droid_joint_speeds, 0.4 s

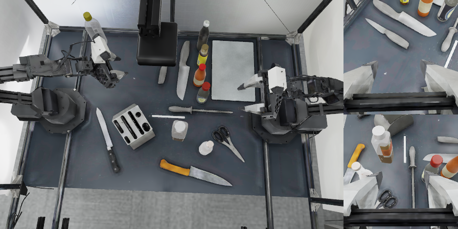R joints 0 -64 50 -2 48 2, 1 -244 298, -1 81 -58, 100 1 0, 62. L joints 17 -37 49 21 31 -26, 122 179 238, 37 -66 -65, -87 -50 1, 61. Camera -267 -27 1037, 26 1 -96, 5 -100 0

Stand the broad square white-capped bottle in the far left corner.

[0.00, 0.00, 0.00, 0.00, 0.00, 0.00, 0.00, -0.29, 0.22, -0.18, -0.04, 0.01, 0.01, 0.00]
